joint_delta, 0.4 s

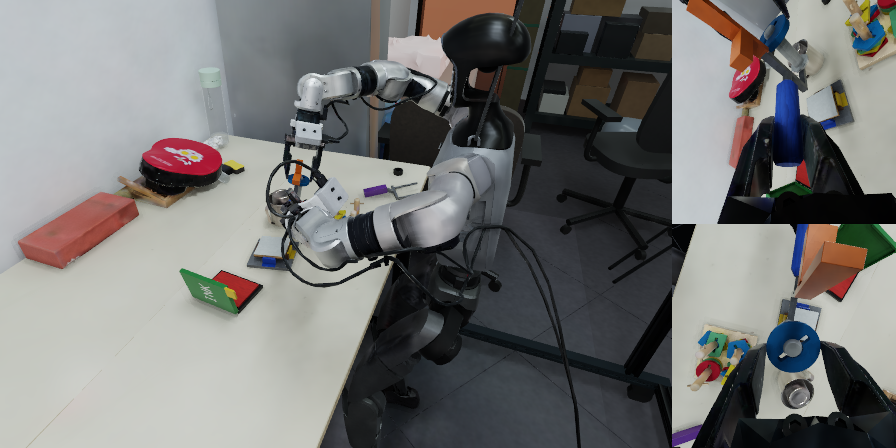R joints -117 -19 83 36 40 28 71, 324 88 211, 4 35 -94, 89 42 19, 44. L joints -65 107 -87 3 -28 -51 -16, 296 193 192, 59 -71 -38, -59 -6 -81, 20. Camera -16 792 627, 28 -77 -57, -94 -35 0

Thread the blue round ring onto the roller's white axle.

R504498495496504497497481 L500500500500500500500488
